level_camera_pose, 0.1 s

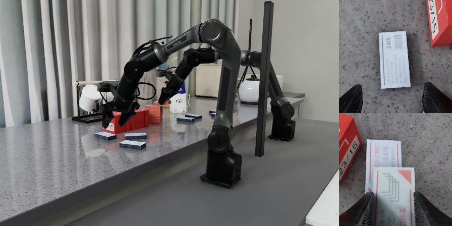R -28 159 1210, -55 80 24, 33 -6 94, 34. L -189 199 931, -44 82 36, 68 4 73, 60. Camera 261, 0 17 98, 100 -1 0
R493540553445580524533494594034 L453550483456582536568504573060

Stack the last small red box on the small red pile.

R492533550440577521531498595024 L452550484456581539566500575060
